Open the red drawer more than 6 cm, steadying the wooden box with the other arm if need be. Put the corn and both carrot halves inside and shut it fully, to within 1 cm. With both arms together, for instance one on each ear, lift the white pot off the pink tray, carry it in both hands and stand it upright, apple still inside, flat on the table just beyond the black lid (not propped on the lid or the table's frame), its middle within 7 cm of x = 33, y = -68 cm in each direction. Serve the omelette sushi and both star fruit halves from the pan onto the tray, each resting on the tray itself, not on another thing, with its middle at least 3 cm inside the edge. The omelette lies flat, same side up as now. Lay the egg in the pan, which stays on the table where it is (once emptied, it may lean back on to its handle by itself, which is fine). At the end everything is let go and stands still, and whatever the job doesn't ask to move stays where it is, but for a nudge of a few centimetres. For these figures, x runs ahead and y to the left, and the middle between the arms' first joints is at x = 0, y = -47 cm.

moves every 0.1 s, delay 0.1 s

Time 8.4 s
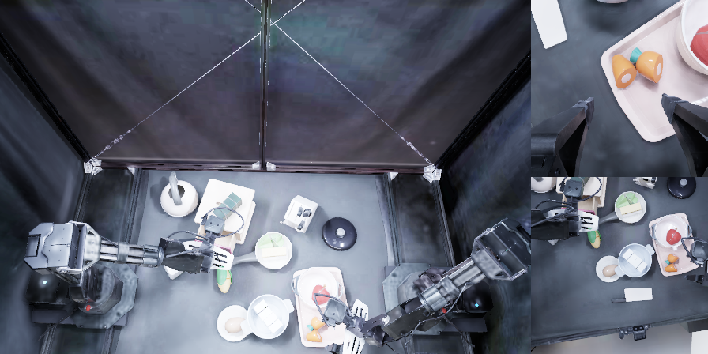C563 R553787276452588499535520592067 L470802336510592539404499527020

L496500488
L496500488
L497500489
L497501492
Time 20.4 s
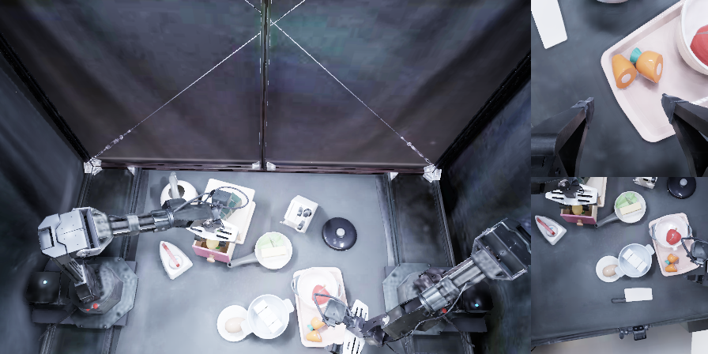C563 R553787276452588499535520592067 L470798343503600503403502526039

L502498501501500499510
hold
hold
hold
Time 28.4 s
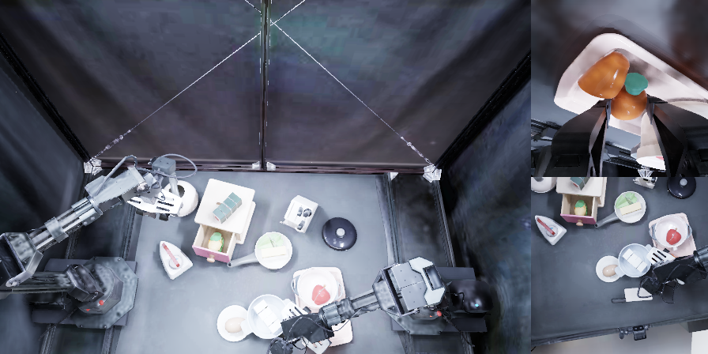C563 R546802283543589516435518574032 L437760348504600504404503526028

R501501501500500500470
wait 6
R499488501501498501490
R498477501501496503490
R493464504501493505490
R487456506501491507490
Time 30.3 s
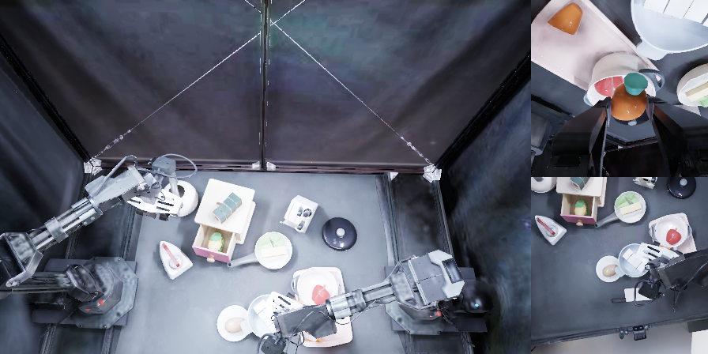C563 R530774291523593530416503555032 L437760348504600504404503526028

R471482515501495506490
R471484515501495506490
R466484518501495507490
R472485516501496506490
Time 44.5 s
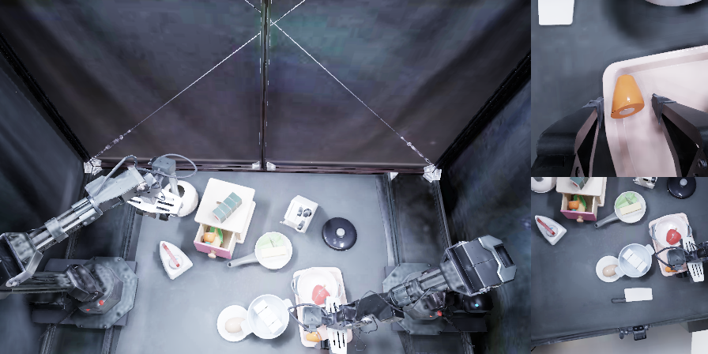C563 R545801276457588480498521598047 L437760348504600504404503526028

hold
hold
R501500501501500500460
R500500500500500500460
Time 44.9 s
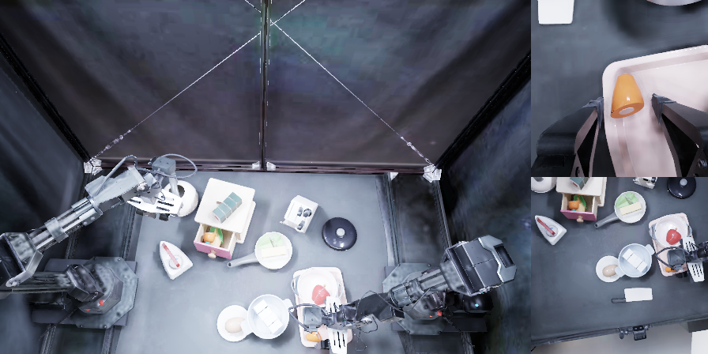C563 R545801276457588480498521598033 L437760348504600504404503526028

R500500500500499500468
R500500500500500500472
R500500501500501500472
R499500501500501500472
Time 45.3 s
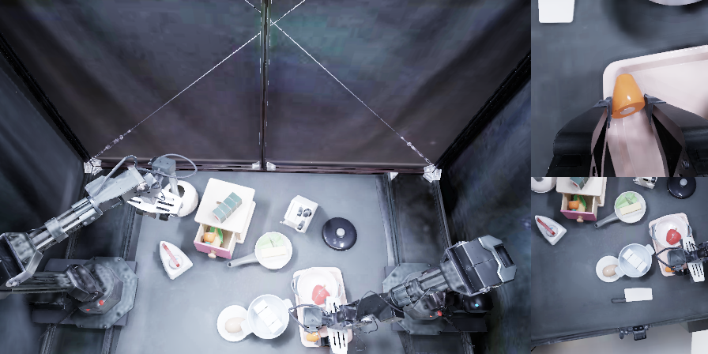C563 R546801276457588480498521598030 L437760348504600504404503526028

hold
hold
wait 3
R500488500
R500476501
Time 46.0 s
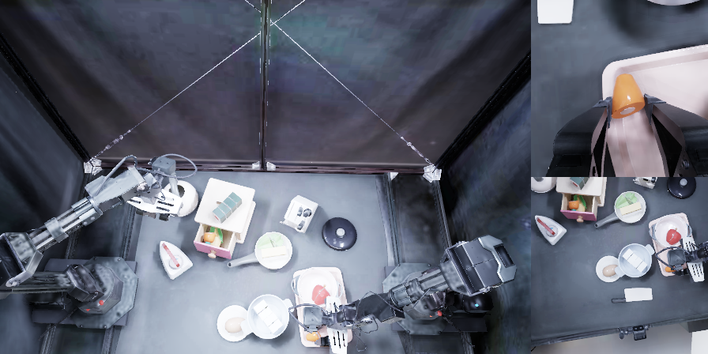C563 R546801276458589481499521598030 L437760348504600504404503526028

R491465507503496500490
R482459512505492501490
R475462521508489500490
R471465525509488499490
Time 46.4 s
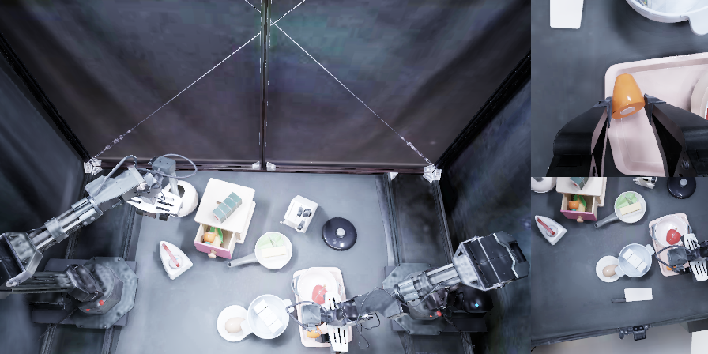C563 R543790279461590482490515598030 L437760348504600504404503526028

R469470527509488498490
R469473527509488498490
R477480519506492499490
R477482519507491499490
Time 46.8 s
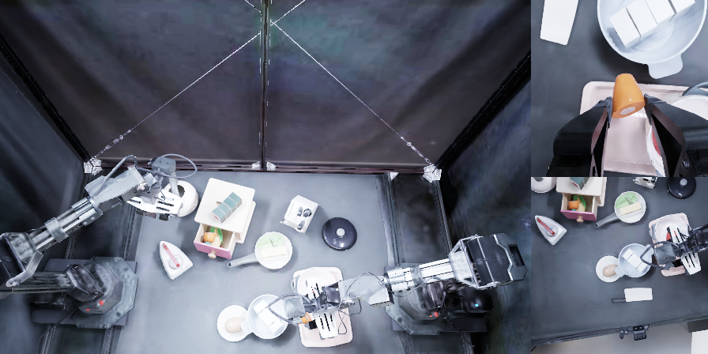C563 R534782287467593486476506597030 L437760348504600504404503526028

R473481523508489498490
R476483519506492499490
R475483522506492499490
R472482524508490499490
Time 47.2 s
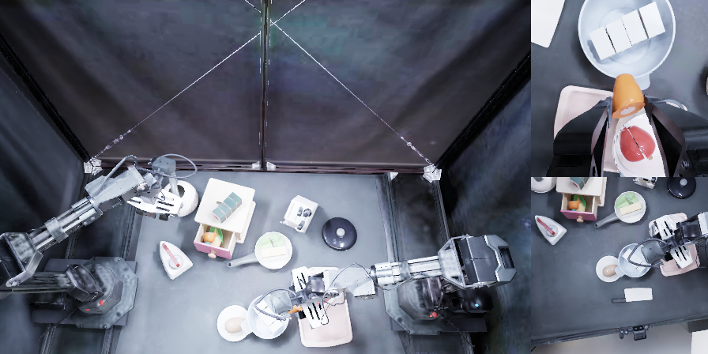C563 R528779293471595491464498593030 L437760348504600504404503526028

R477485519506492500490
R476484522506492500490
R472483524508490499490
R477484521506492499490
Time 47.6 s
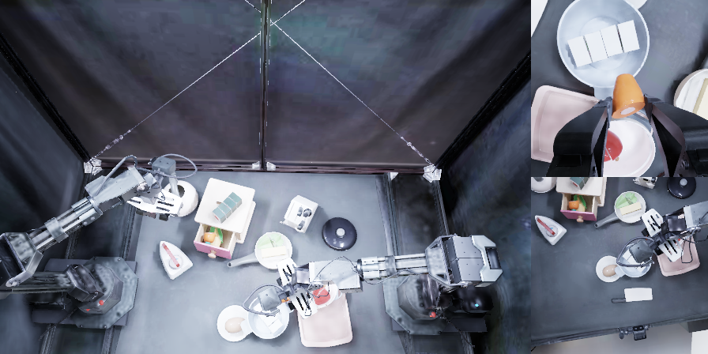C563 R520775300475597496452491587030 L437760348504600504404503526028

R475484522507492499490
R472482526508490499490
R477484520506492500490
R476484522506492500490
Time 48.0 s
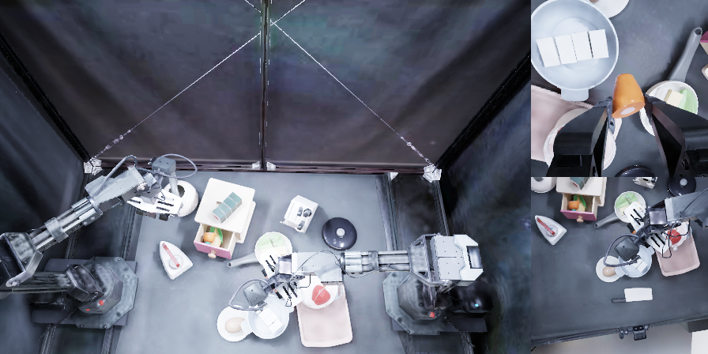C563 R512773307479598501442486580030 L437760348504600504404503526028

R472483526508490500490
R477484521506492500490
R476483524507492500490
R472482527508490500490
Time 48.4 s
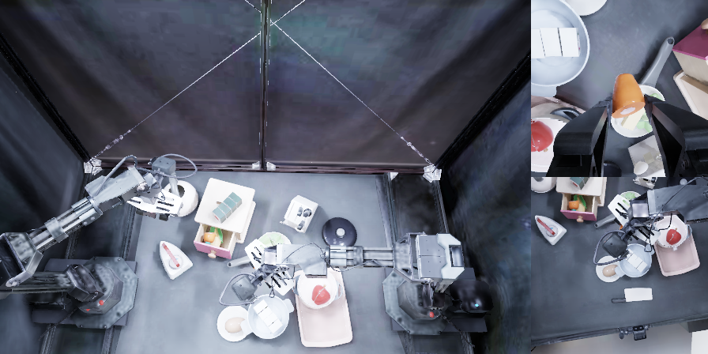C563 R505770314481598507432482571030 L437760348504600504404503526028

R477485521506493500490
R477485523506493500490
R473482526508490500490
R478484522507492500490
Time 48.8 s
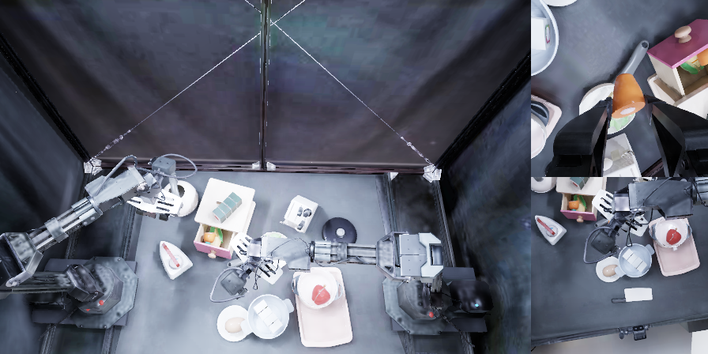C563 R497769321483598513423478560030 L437760348504600504404503526028

R477484524507492500490
R473483527508490500490
R479485522506492500490
R478485524507492501490
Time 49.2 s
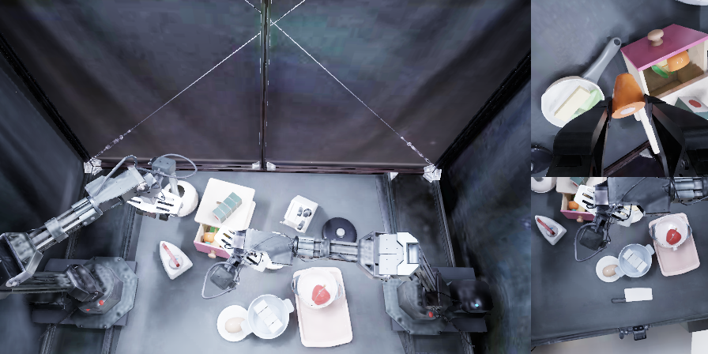C563 R489768328484597519416476548030 L437760348504600504404503526028

R473484528508490501490
R479484522506493501490
R480488523505495501490
R478490523505494501490
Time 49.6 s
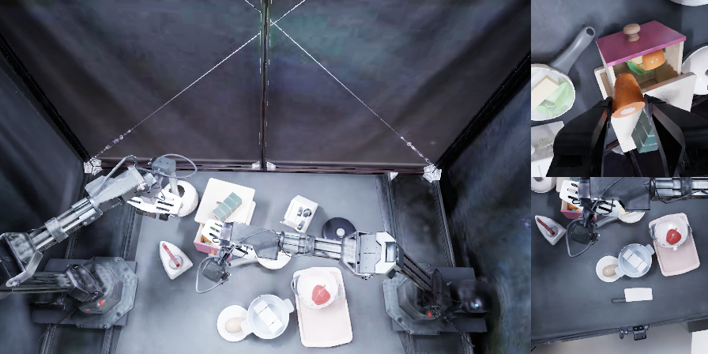C563 R482768335484596524411475537030 L437760348504600504404503526028

R483499520505497501490
R490504516504500502490
R494508510504501502490
R494509508505502502490
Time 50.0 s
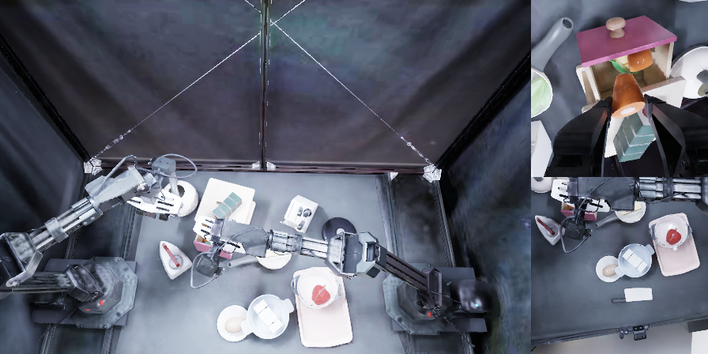C563 R477773340484594529409474533030 L437760348504600504404503526028

R496512507504502500490
R497510505504502500490
R498507503503501500490
R498499500
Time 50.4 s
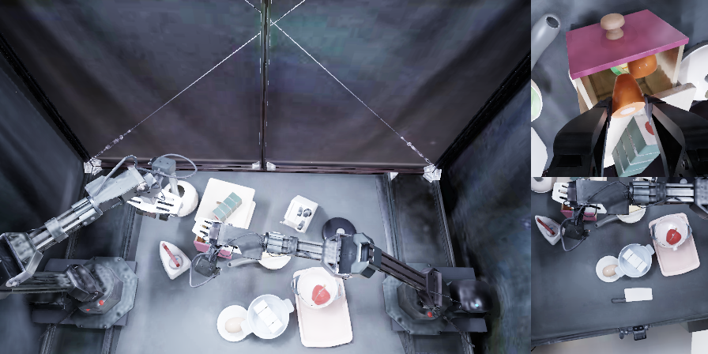C563 R476780342486593533409474534030 L437760348504600504404503526028

R499499501
R499498504502502501490
R499498504
R500497504
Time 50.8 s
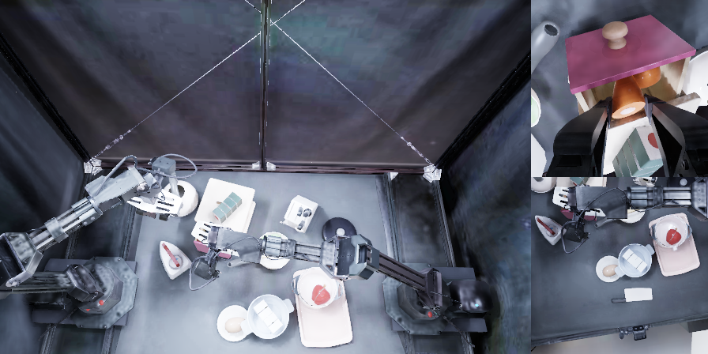C563 R476784342487593535409475533030 L437760348504600504404503526028

R499495504
R499495503502501502490
R499496504
R499493503
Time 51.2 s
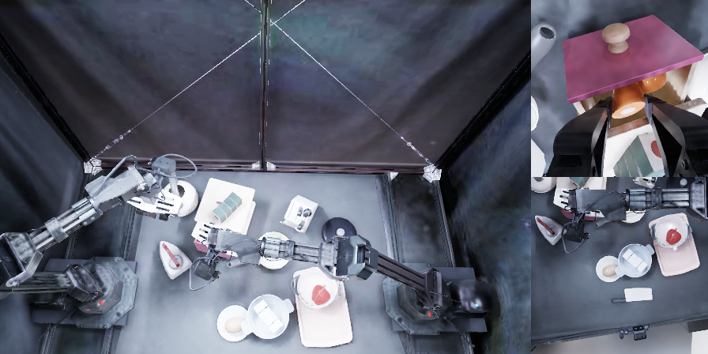C563 R475786342487592536409474533030 L437760348504600504404503526028

R499491502
R499489500
R499489501
R500489501
R500490500
R499489500500500502514
R499489501500500502509
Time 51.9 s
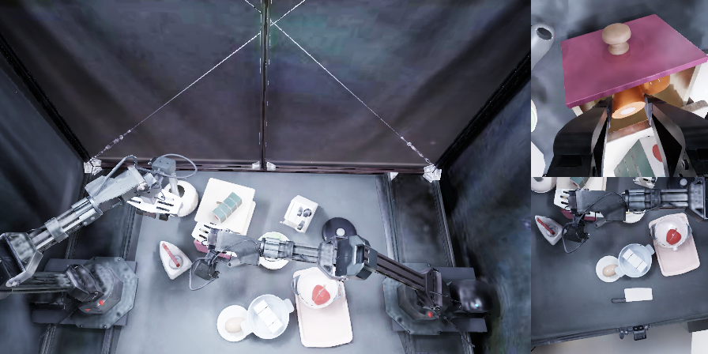C563 R475786343488592537409474534031 L437760348504600504404503526028

R500490501500500501506
R499491500
R499492500
R498493501
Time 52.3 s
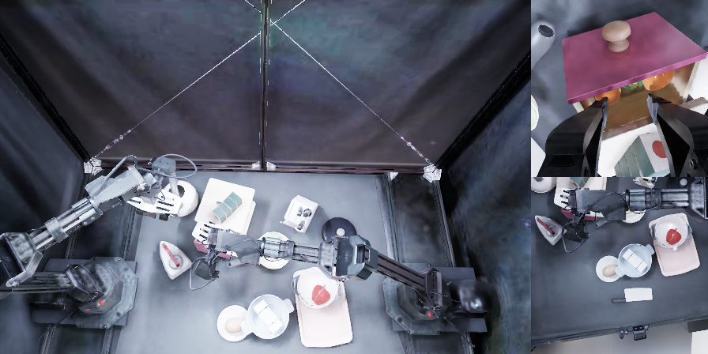C563 R476785343488592537409475534038 L437760348504600504404503526028

R498495501
R498497501
hold
R500502500
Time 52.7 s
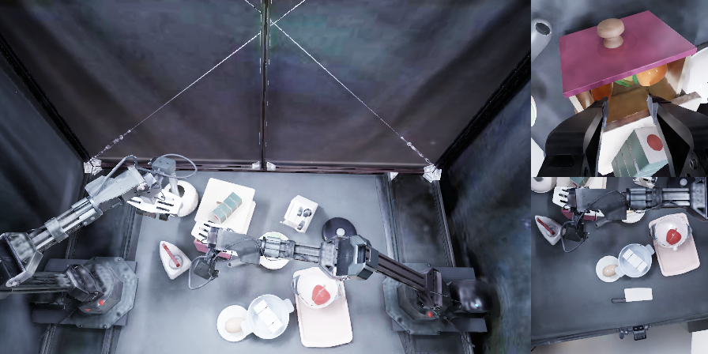C563 R475783343486592537410473534038 L437760348504600504404503526028

R500502500
R501502501
R501503500
R501502500
hold
R503493496
R505486490
R508477483501500500500
R508472475503499500500
R502477467505497501500
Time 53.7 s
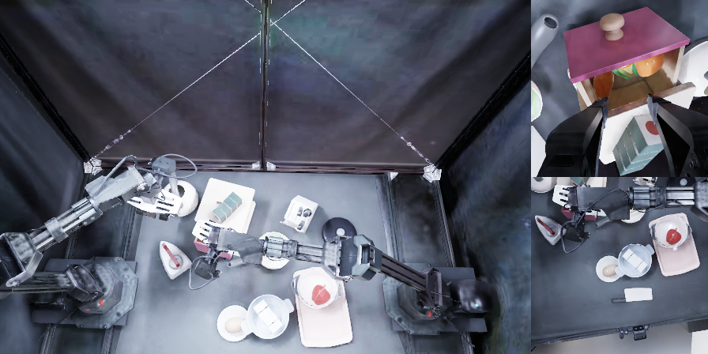C563 R477777340486592538410472534038 L437760348504600504404503526028

R497484463507496501500
R490502468508495501500
R485516475509495501500
R489517487506497500500
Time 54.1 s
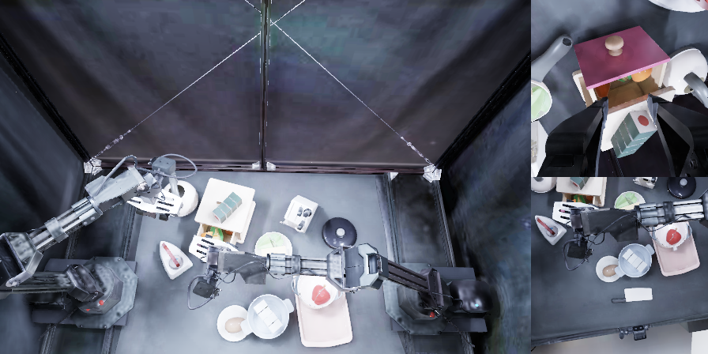C563 R474773329481587545409467526038 L437760348504600504404503526028

R492527495505498499500
R493528499505499499500
R493531498505498499500
R496527496504498498500
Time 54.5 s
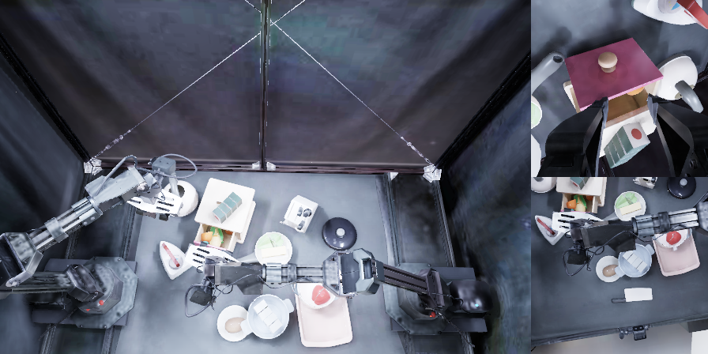C563 R471779328479584550409464522038 L437760348504600504404503526028

R498524495504498498500
R500524496503499498500
R501523497503499498500
R501521496503498498500
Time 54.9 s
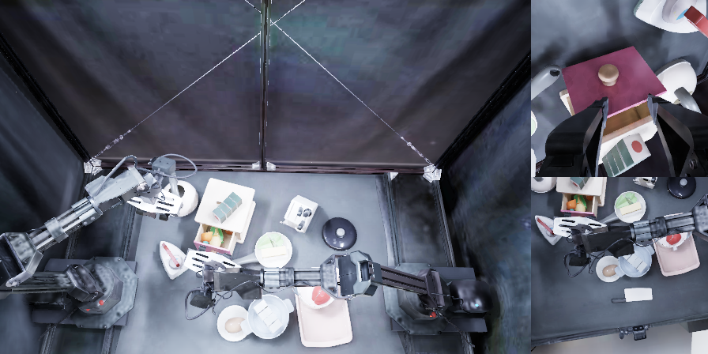C563 R470784328478582552409463519038 L437760348504600504404503526028

R501521497502499498500
R501520497502499498500
R502520496502499497500
R502520496502499497500
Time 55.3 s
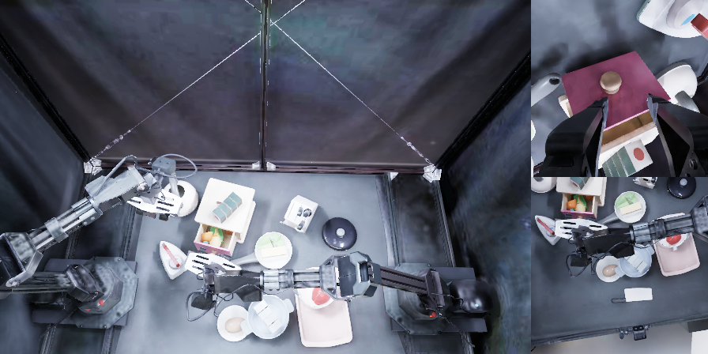C563 R470786328477581554409462518038 L437760348504600504404503526028

R502517495502499498500
R502515496
R502512497
R503512496
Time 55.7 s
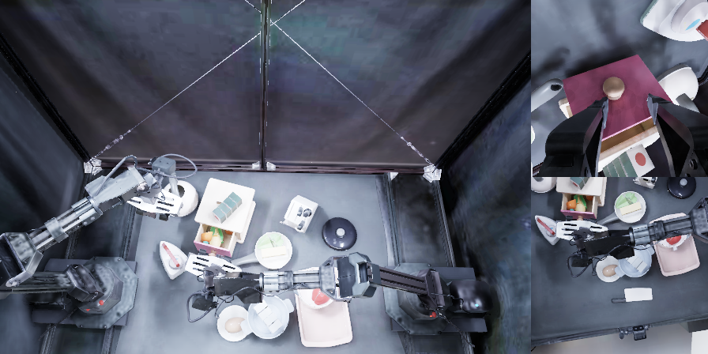C563 R470788328476580554409462517038 L437760348504600504404503526028

R502511496
R502510496
R502510498
R501506498
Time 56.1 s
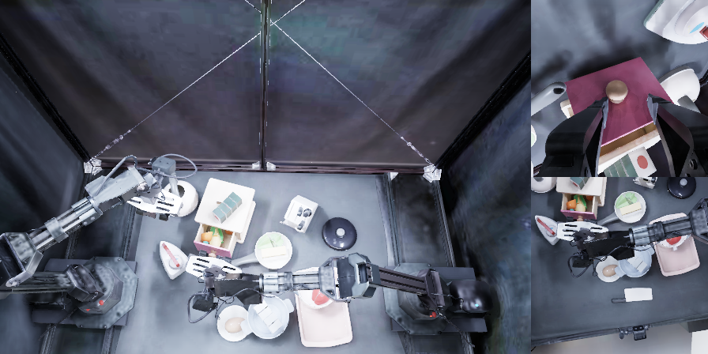C563 R470790327477581555408463516038 L437760348504600504404503526028

R501504500
hold
hold
hold
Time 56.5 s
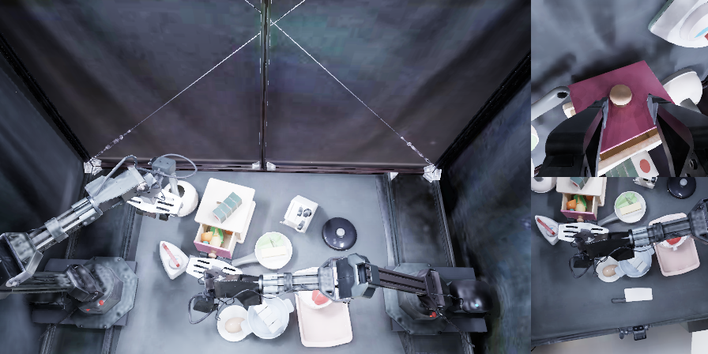C563 R470791327478581555408464516038 L437760348504600504404503526028

hold
R501500504
R502500509
R503499515
R505496521
R507493529
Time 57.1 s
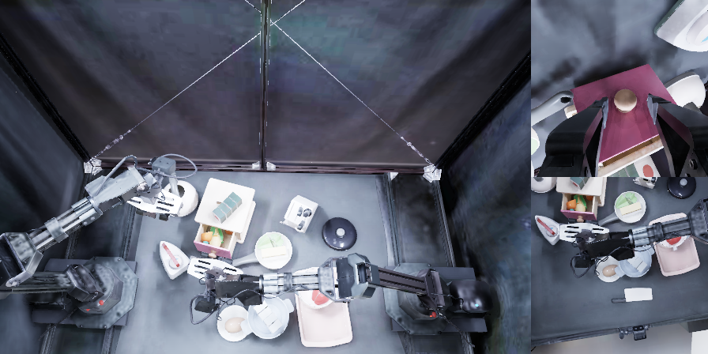C563 R471794328479581554408465516038 L437760348504600504404503526028

R506488531
R503486523
R504486524
R505487522
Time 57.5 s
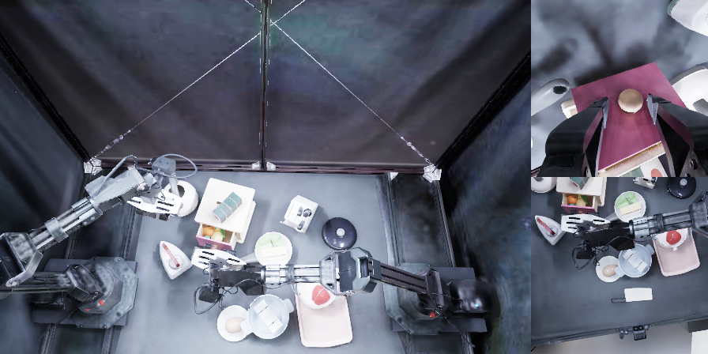C563 R473794335479581554408465516038 L437760348504600504404503526028

R504486523
R503487518
R503487518
R503486516
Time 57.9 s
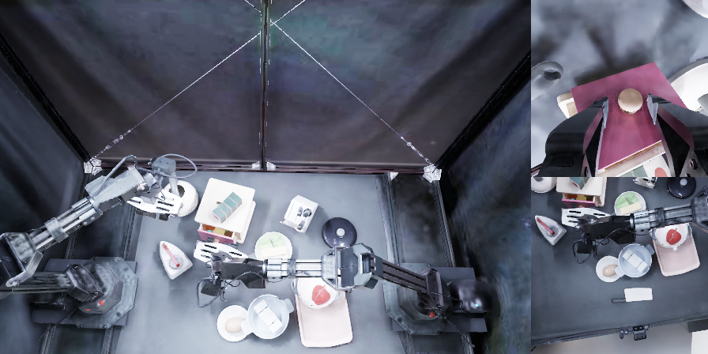C563 R474794339479581554408465516038 L437760348504600504404503526028

R502486516
R503487516
R503486516
R503486516
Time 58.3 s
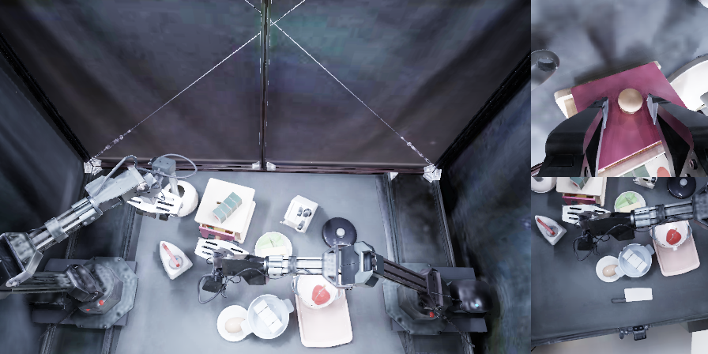C563 R475794341479581554408465516038 L437760348504600504404503526028

R502486515
R501487512
R502488511
R500487509
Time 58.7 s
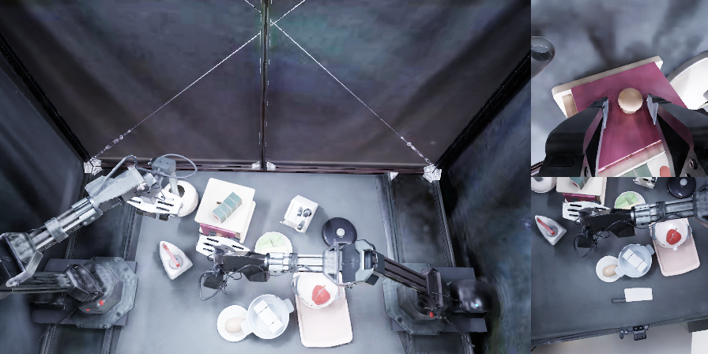C563 R475794343479581554408465516038 L437760348504600504404503526028

R500487508
R500487507
R501487508
R500489507
R501493505
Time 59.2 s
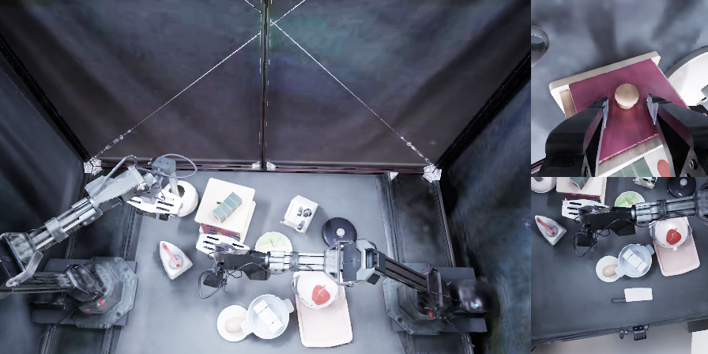C563 R475792344478581554408464516038 L437760348504600504404503526028

R501497504
R501498504
R501500503
R501500503
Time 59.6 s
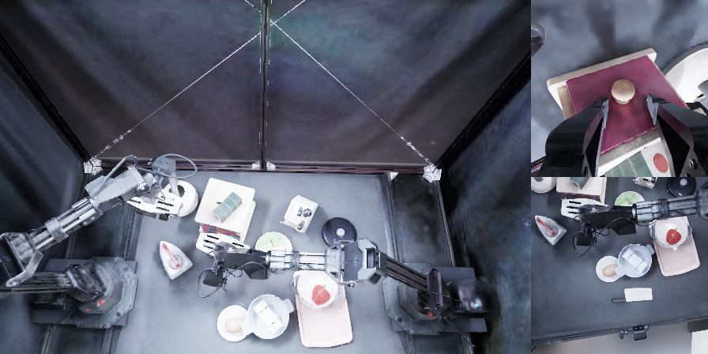C563 R475791344477581554408464516038 L437760348504600504404503526028

R501500503
R501500503
R501499503
R501500503
R500500502
hold
R500500502
R500500502
hold
R497494491
R495489481
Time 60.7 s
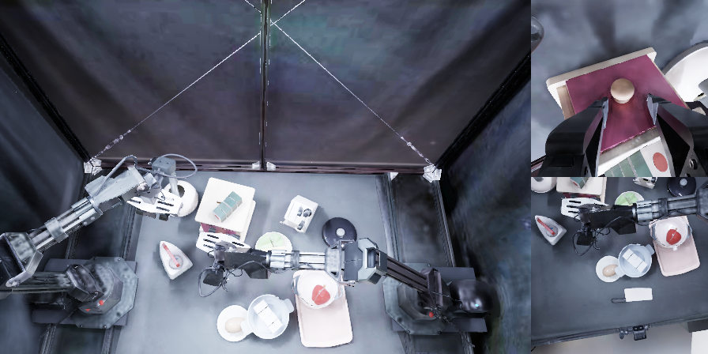C563 R476791345478581555408464516038 L437760348504600504404503526028

R504486470 L510504496502500499500
R514487462499498500500 L520508493503499498500
R523489457498496499500 L530512488505500497500
R528493455498495498500 L535515486507500496500
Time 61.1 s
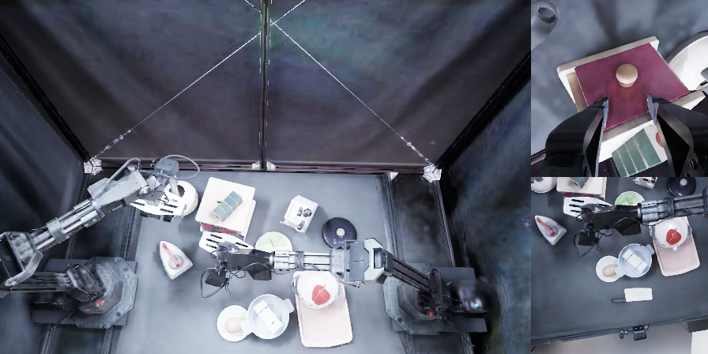C563 R481785341480581555408465518038 L443762346507600507403505524028

R520499464499495499500 L524511490505501498500
R522500467499495499509 L524512491505501498518
R528501467498495498509 L528514491506499497518
R520502470498496498505 L523511492505500498510
